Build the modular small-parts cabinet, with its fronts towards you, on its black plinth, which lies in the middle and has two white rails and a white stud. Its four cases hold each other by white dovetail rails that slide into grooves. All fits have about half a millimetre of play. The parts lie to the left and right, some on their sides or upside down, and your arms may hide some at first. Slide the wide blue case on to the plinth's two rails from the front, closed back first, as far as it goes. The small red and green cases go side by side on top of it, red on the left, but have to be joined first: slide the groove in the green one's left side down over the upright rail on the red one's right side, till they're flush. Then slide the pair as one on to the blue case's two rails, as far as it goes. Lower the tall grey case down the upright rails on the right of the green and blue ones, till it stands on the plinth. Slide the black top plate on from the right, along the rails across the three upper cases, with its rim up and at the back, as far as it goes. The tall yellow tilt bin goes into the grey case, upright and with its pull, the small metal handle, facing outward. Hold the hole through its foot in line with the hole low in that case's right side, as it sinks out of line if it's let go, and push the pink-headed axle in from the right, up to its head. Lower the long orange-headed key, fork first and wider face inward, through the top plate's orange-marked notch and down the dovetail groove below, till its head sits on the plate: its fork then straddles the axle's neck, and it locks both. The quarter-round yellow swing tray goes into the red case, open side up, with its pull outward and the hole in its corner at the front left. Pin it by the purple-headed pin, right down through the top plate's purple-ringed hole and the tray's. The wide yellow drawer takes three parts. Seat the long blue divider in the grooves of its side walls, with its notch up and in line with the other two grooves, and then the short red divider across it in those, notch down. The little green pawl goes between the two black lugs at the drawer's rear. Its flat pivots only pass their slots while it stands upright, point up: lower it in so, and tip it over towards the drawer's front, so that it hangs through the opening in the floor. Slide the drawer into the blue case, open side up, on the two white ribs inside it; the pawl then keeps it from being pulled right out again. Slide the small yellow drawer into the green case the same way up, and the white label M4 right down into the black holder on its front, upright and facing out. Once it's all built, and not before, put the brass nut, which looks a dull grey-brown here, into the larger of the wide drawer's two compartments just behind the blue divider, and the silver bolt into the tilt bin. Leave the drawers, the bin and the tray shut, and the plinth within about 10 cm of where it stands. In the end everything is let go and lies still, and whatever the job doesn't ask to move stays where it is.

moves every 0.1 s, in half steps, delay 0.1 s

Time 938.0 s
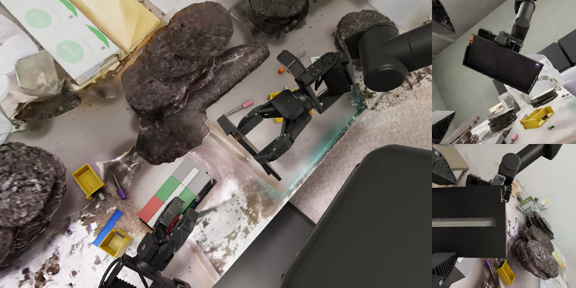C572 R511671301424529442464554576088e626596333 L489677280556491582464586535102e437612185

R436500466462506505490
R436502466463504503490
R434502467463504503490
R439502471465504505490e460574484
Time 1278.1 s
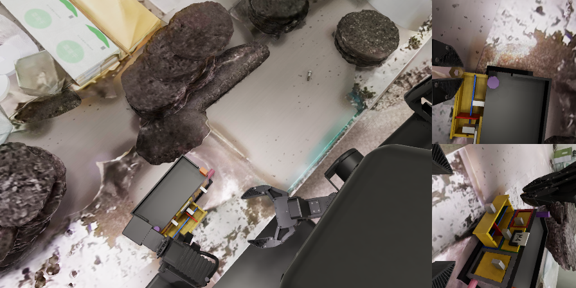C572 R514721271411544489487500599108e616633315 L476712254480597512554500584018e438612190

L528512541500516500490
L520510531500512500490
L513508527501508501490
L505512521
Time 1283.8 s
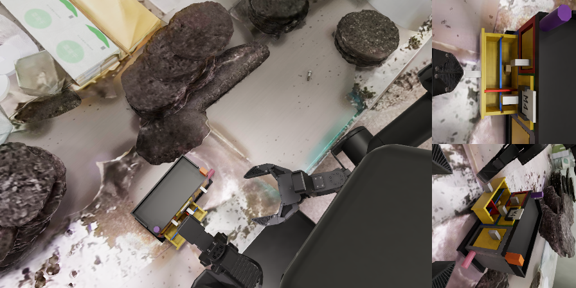C572 R516716284411544488487500599108e620626321 L492728258471593523563500578000e450630201

L469498523
L466498526
L469500526
L471498525
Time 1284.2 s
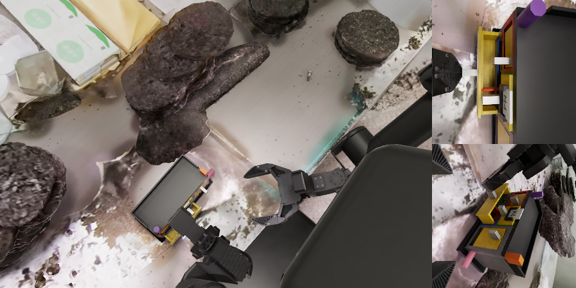C572 R516716284411544488487500599108e620626321 L486728262471593523563500578000e448628202

L473498522
L479498519
L483500514
L489500509
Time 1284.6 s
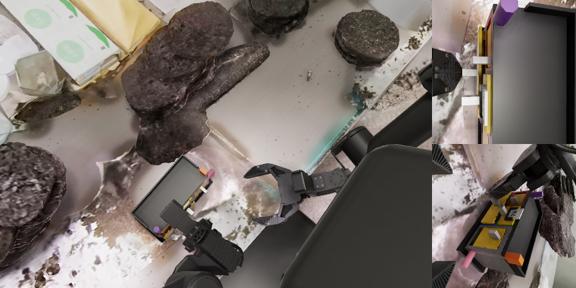C572 R516716284411544488487500599108e620626321 L483728265471593523563500578000e447626203

L493500504
L504498496
L513498490
L515490487
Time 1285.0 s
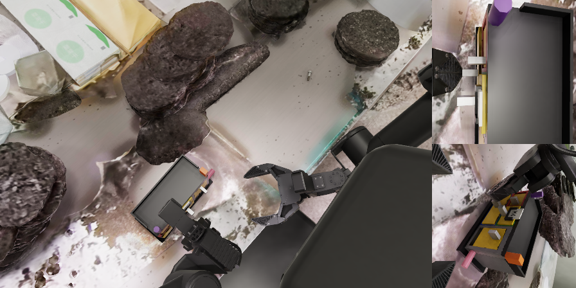C572 R516716284411544488487500599108e620626321 L482727265470592524563500578000e447626203

L518486487
L514484491
L510486493e494490509
L507488493e494490509
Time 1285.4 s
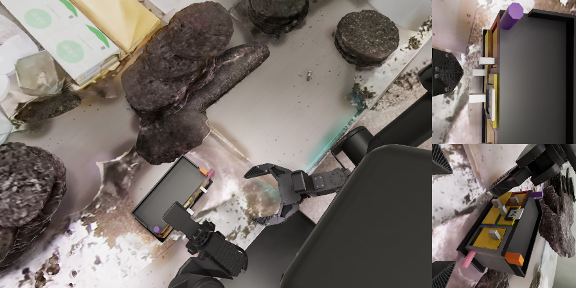C572 R516716284411544488487500599108e620626321 L485724263471593524562500578000e446626203

L508488494
L510488496
L508490494
L504494496
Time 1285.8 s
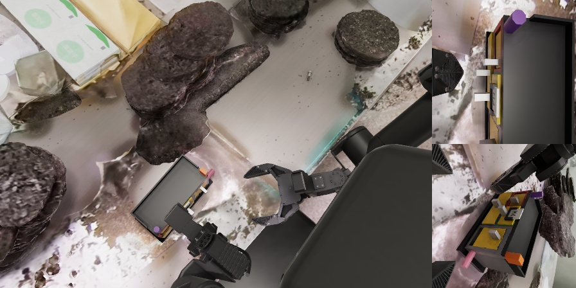C572 R516716284411544488487500599108e620626321 L486722262471593524563500578000e446625204

hold
hold
hold
R517498525501500493495 L501496501500502500526
R535494550503500486495 L501492501500502500526
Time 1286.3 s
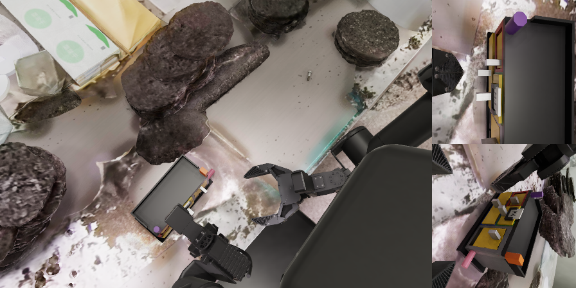C572 R517716285412546488487500599107e621623322 L487722262471593524563500578004e446625203

R541494564504500482495 L501492501500500500521
R526494542503500489494 L501494501499500499508
R526492542503500489494 L506474511499500499506
R536494549503500483494 L507450524499500496505
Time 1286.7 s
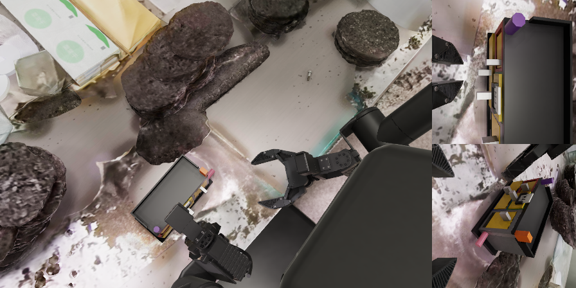C572 R524715295418555489487500599101e625614326 L487719262471593522563501578026e445623205

R539490566505502480494 L512440531e485468527
R523492542503500489494 L505458524e489474526
R523492542503500489494 L513470535499502496500
R536494552503500483494 L521470545491502492500
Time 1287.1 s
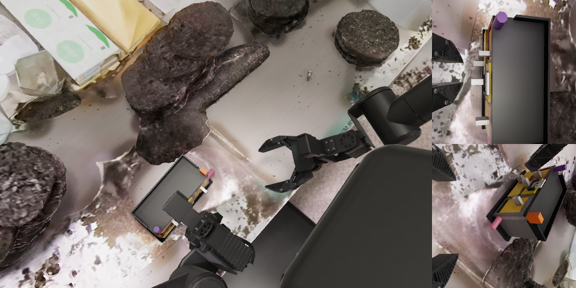C572 R531714305424565490487500599093e628604329 L489711266474595520563501578029e443618210

R539490566504500482494 L522460566494502492500
R525492543503500489494 L511472549
R525492543503500489494 L514494549499500496500
R535494550503500483494 L521512556494500492500e518488556
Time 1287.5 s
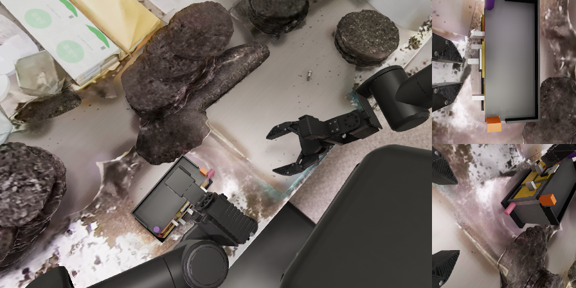C572 R538713314432573490487501599087e630595330 L493706276479596516564501577029e444616218

R539490569505500483494 L527512573494500489500e524488565
R523492545504500490494 L512504554
R526494545504500487494 L502500527
R536494549503500483494 L501500504
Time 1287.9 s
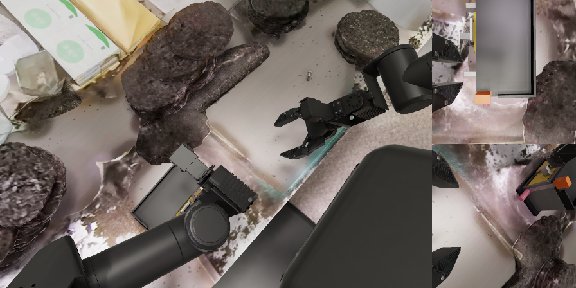C572 R544712324441580491486501599080e632589330 L496708286483598513564500577029e447614225

R538488567504502482494
R523492545503500489494 Le500488511
R523492545504500490494 Le500486514
R538496553503500483494
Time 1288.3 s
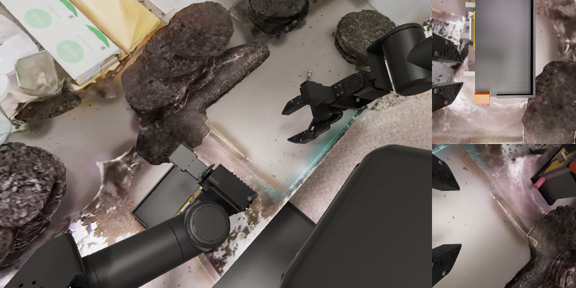C572 R551710334449586492486501599073e633584330 L496708286484598514564500577029e447614226

R542492569505500480494
R522492549504500490494
R523492548503502489494
R539494555503502483494
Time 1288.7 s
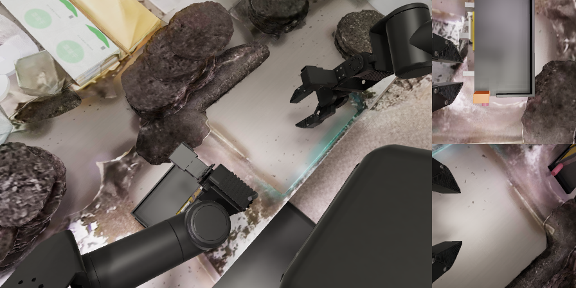C572 R558709344459591493486501599066e633581330 L496708286484598514564500577029e447613227

R541490570505500483494
R526494548504500487500 Le500490508
R526494548504502487500 Le500488511
R536494555503500483500
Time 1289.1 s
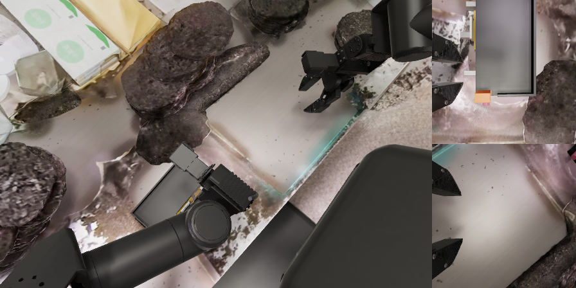C572 R565708354470595495487501599061e633580330 L496708286484598514564500577030e447612228

R539492569504500482500
R522494546503500489500
R523494545503502489500
R535494553503500483500
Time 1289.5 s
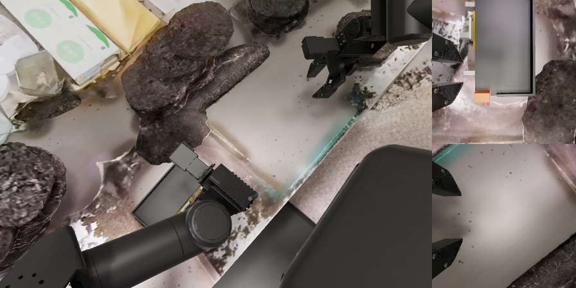C572 R572706364481598496486501599061e632581331 L496708286484598514564500577030e447611228

R536492563505500483500
R522494543504502490500
R520496536503502491500
R522496535501500490500
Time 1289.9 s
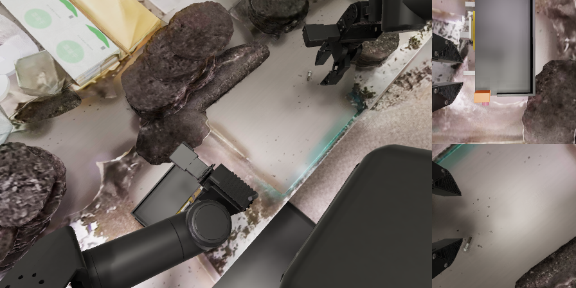C572 R578705374490599498486500599061e631582332 L496708286484598514564500577030e447611228

R519496532501500490500
R513498527501500493500
R510500521503500494500
R510500518
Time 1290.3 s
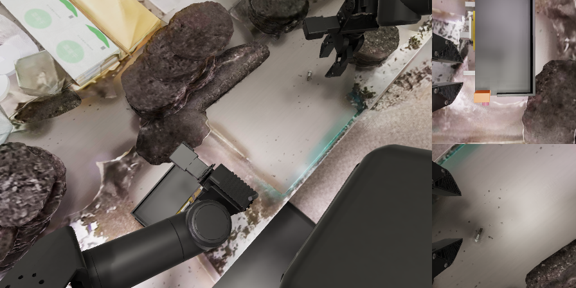C572 R582704379496600499486500599061e630584333 L496708286484598514564500577030e447611228

R509498514501502496500
R510498515
R506500514500500497500
R509500514500500494500 Le502492507
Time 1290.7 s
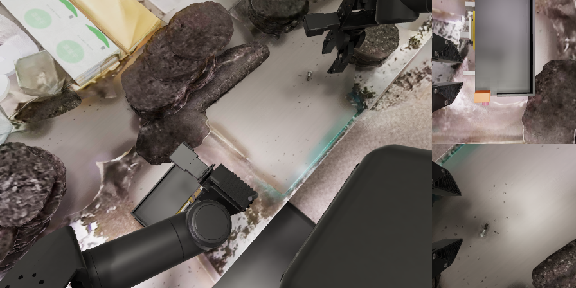C572 R584704382499600500487500599061e629585333 L496708286484598514564500577030e447611228

R504500510 Le500492508
R500500506
hold
hold
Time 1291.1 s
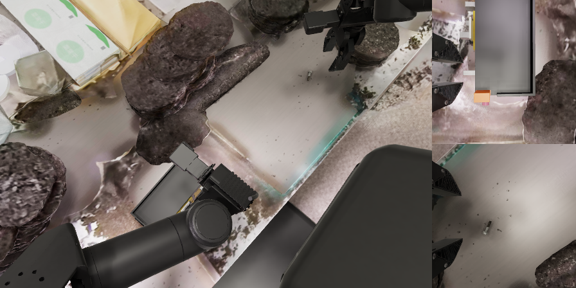C572 R584704383500600500487500599061e628586333 L496708286484598514564500577030e447611229

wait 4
L497514503500500500495
L496526504500500500495
L493530502497498500495
L494524500
L496516501
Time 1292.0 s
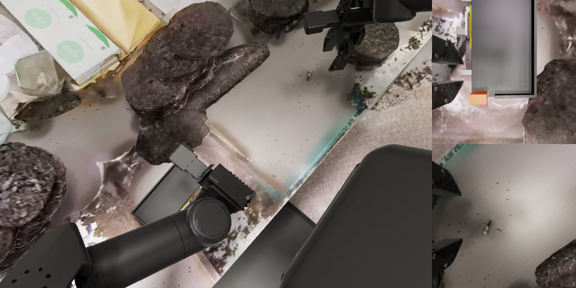C572 R584704383500600500487500599061e628586333 L496712287484598513563500577025e448612229

L496514501
L496516501
L497516500e504520490
L497516500e504522487
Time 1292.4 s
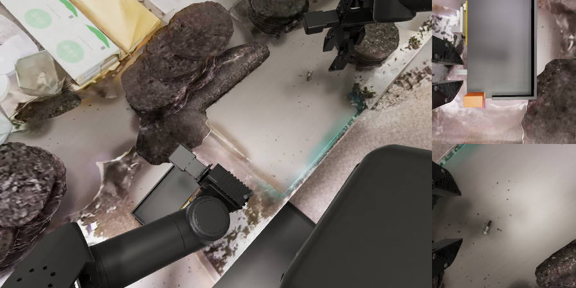C572 R584704383500600500487500599061e628586333 L495715287484598513564500577024e449613229

L497514500
L496508501500500500495
L497502503500500500495
L496500501501500501495
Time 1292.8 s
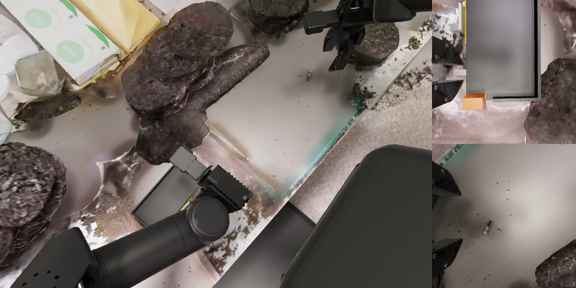C572 R584704383500600500487500599061e628586333 L495717287484598513564500577021e450616228

L496500501501498501495
L497500500500498500495
L499502499499500499495
L499500499500500500495
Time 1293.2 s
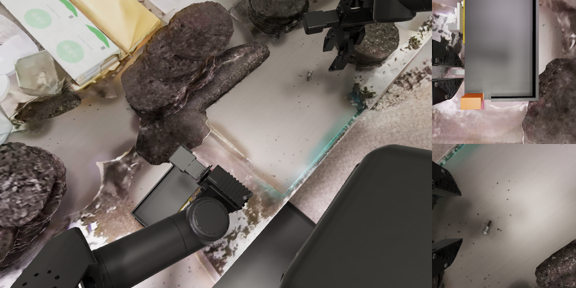C572 R584704383500600500487500599061e628586333 L495717287484598513564500577015e450616228

L497500500500500500495
L497500500499500501495
L497500500499500501495
L496500501500498500495
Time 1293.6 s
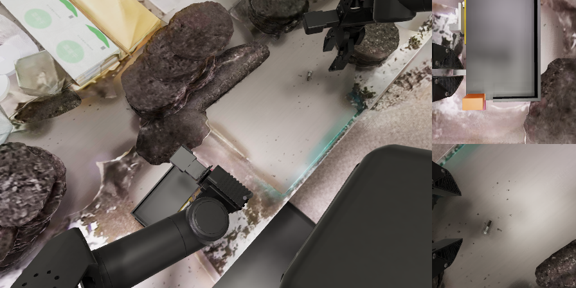C572 R584704383500600500487500599061e628586333 L495717287484598513564500577008e450616228

L496500501500498500495
L496500501501500501495
L496500501501500501495
L496500501500500500509
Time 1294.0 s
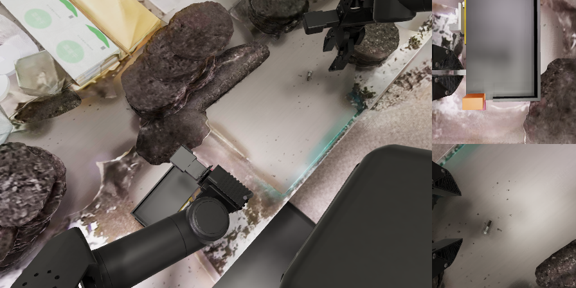C572 R584704383500600500487500599061e628586333 L495717287484598513564500577008e450616228

hold
hold
L496500501
L496500501
hold
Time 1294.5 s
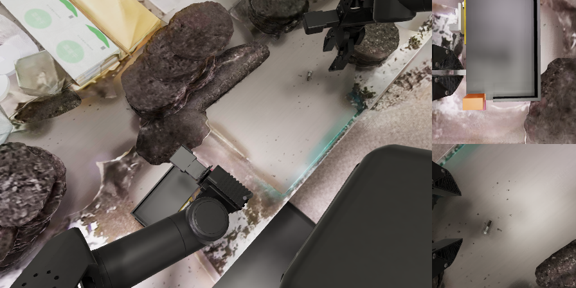C572 R584704383500600500487500599061e628586333 L495717287484598513564500577008e450616228

hold
hold
L506508494503498506500
L514514488507498510500
L524520481507502510500
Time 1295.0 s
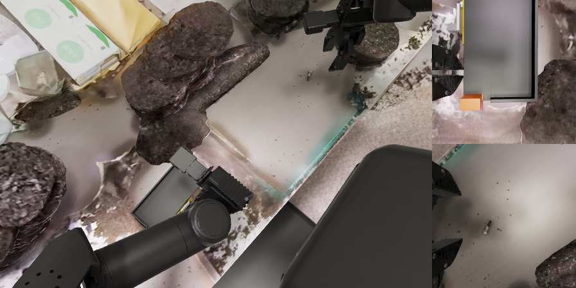C572 R584704383500600500487500599061e628586333 L495718287480597516563500578008e451617228

L525524477506502508500
L524526478506502508500
L524528478506502508500e525540491
L518524484503502506500e521536487
